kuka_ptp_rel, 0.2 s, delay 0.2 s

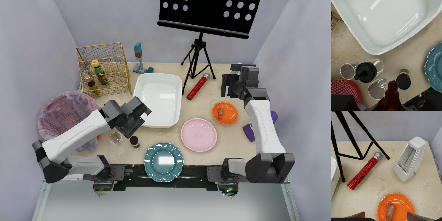R joints -1 73 71 -40 -1 0, 341 -308 230, 75 1 -67, 0 -100 -1, 74. L joints -51 71 73 -79 -15 -8, 148 183 194, 34 0 -94, -63 -75 -22, 34. Camera -169 -5 954, 49 1 -87, 1 -100 0

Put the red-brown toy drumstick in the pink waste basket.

L: PTP_REL {A1 14.02, A2 -2.30, A3 3.75, A4 -0.80, A5 4.28, A6 6.47}
L: GRIP(0.0)
